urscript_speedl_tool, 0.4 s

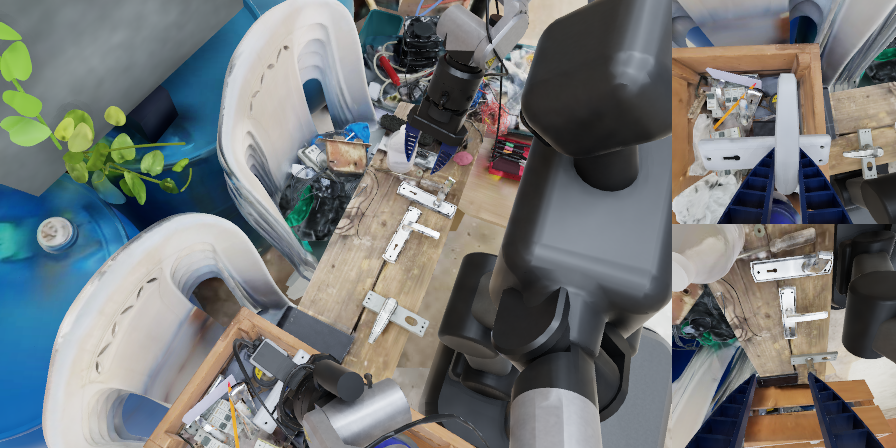R 177 1082 584, -20 91 -36, 84 -3 -55, 51. L -69 995 136, -33 89 32, 56 -8 83, 19. Camera 1295, 0 92 38, 100 0 0

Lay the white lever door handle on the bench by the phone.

speedl(in_tool([0.000, 0.000, 0.000, 0.00, 0.00, 0.00]), a=5) # right
rq_move(126) # right
speedl(in_tool([0.007, 0.052, 0.018, -0.02, -0.09, 0.30]), a=5) # left
rq_move(255) # left
